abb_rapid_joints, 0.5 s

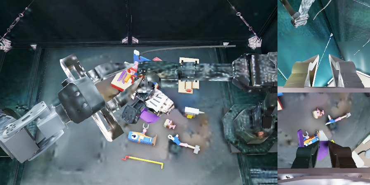R joints -8 15 -6 12 97 -55, 8 -95 177, -22 -25 -94, -63 -70 33, 19. L joints -34 15 -49 -103 -73 150, -87 -17 588, 57 -82 0, 76 52 40, 22. Camera -313 -21 961, 45 -1 -89, -1 -100 1
T_ROB_R: MoveAbsJ [-7.9,14.9,-6.0,11.8,96.5,-54.7], vmax, fine, tool0;
T_ROB_R: g_MoveTo 18.9;
T_ROB_L: MoveAbsJ [-33.8,15.0,-48.7,-103.1,-73.2,150.1], vmax, fine, tool0;
T_ROB_L: g_MoveTo 21.8;

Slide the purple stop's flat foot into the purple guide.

T_ROB_R: g_MoveTo 0.0;
T_ROB_L: MoveAbsJ [-33.6,19.5,-44.9,-103.5,-77.6,148.3], vmax, fine, tool0;
T_ROB_L: g_MoveTo 22.5;
